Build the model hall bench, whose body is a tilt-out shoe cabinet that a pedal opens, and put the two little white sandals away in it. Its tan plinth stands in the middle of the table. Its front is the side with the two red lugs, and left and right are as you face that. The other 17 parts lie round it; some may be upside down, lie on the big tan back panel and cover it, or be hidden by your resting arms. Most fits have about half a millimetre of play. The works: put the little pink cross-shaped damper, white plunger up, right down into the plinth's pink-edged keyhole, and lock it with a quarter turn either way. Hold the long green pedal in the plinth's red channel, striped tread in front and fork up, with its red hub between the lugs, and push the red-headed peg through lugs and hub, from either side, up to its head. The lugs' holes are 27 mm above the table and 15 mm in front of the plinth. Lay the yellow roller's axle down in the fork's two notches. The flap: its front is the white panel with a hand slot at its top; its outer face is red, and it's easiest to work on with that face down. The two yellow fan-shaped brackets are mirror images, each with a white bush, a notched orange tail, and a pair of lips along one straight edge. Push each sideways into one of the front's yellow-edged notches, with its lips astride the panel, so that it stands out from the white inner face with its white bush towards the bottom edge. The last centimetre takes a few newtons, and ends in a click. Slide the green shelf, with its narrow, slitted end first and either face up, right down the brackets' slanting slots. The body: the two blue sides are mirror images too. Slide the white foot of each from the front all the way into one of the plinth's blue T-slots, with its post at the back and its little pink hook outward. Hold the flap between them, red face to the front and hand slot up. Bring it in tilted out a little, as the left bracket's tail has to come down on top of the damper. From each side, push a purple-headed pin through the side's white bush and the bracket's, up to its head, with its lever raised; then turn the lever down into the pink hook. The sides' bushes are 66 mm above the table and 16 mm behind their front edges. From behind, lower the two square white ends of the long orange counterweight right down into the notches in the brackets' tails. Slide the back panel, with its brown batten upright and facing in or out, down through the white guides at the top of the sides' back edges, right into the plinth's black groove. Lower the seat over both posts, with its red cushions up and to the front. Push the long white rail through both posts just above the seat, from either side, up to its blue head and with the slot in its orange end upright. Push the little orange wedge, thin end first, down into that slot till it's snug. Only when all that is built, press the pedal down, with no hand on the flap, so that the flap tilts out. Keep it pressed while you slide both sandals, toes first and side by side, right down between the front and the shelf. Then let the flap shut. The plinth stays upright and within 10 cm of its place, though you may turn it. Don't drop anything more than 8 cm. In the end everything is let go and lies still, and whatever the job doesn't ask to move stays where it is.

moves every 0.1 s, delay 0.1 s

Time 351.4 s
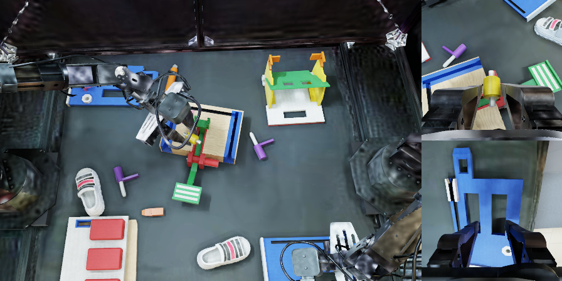C567 R561693255493599492501492400040 L488679329563572472546494588020

L515510540495476500490
L511511527497484501490
L508508514499493501490
L507504507
L505503505
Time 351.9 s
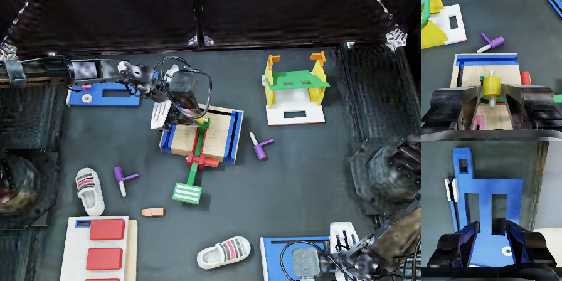C567 R561693255493599492501492400040 L491682340569571486520500598020

L505502505
L505503503
L505502504
L505503504
L505502504
L505503503
L505503504
L505502504
L505503503
L505502503
L505503504
L505502504
L505502504
L505503504
L505502504
L505502504
L505502504
L505503504
L505503503
L503502503
L503501502
L503501503
L503501503
L503501503
L505502506
L506503508
